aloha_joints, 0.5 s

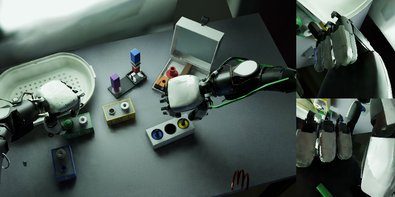R joints -26 -58 61 -88 24 4, 391 -97 74, -43 25 -87, -49 -87 -1, 18, tips 42 95 67, 45 51 71, 24 75 5, 38 73 -10, 51 70 -25. L joints 37 -67 101 77 -47 -4, 500 218 60, -39 -31 -87, 61 -79 1, 37, tips 34 -100 76, 37 -37 79, 22 -73 12, 37 -72 -1, 51 -71 -14. Camera -18 164 1008, 46 -17 -87, -35 -94 0
[0.638, -1.170, 1.758, 1.348, -0.829, -0.076, 0.39, 0.034, -0.100, 0.076, 0.037, -0.037, 0.079, 0.022, -0.073, 0.012, 0.037, -0.072, -0.001, 0.051, -0.071, -0.014, -0.453, -1.015, 1.063, -1.542, 0.416, 0.068, 0.19, 0.042, 0.095, 0.067, 0.045, 0.051, 0.071, 0.024, 0.075, 0.005, 0.038, 0.073, -0.010, 0.051, 0.070, -0.025]

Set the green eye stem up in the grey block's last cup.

[0.683, -1.202, 1.789, 1.289, -0.835, -0.027, 0.37, 0.035, -0.100, 0.076, 0.037, -0.038, 0.078, 0.022, -0.073, 0.012, 0.037, -0.072, -0.001, 0.051, -0.071, -0.014, -0.453, -1.014, 1.063, -1.542, 0.416, 0.068, 0.25, 0.042, 0.094, 0.067, 0.045, 0.052, 0.071, 0.024, 0.075, 0.005, 0.038, 0.073, -0.010, 0.051, 0.070, -0.025]
